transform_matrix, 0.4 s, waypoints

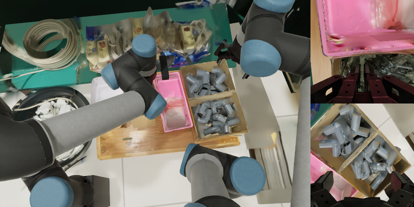R 335 -309 306, -1 0 -100, -65 -76 1, 85. L 401 -23 103, 0 0 -100, -100 -2 0, 6. Camera -9 -24 933, 37 -2 -93, -10 -99 -1
right matrix: 0.758 -0.652 -0.012 0.335 -0.652 -0.758 0.002 -0.309 -0.010 0.006 -1.000 0.306; gripper: 0.085
left matrix: 0.016 -1.000 -0.004 0.401 -1.000 -0.016 0.004 -0.023 -0.004 0.004 -1.000 0.103; gripper: 0.006

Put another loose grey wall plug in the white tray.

left matrix: 0.004 -1.000 -0.004 0.402 -1.000 -0.004 0.002 -0.024 -0.002 0.004 -1.000 0.127; gripper: 0.000
